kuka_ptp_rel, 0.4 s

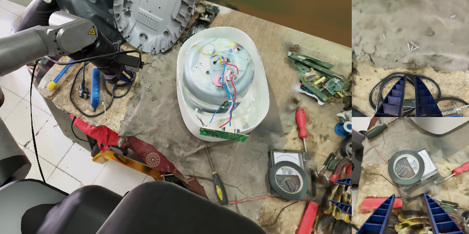R joints 49 -126 -13 -75 8 -72 -36, 309 -416 133, 5 57 -82, 100 -9 0, 54. L joints -77 82 -85 -80 -61 -58 -16, 436 322 52, 12 -32 -94, -98 -19 -7, 16. Camera 134 4 769, 30 13 -95, 39 -92 0

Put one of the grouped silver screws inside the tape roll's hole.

R: GRIP(55.5)
L: PTP_REL {A1 -0.44, A2 0.20, A3 -3.04, A4 -7.80, A5 -2.83, A6 11.00, A7 -25.60}
L: GRIP(14.8)
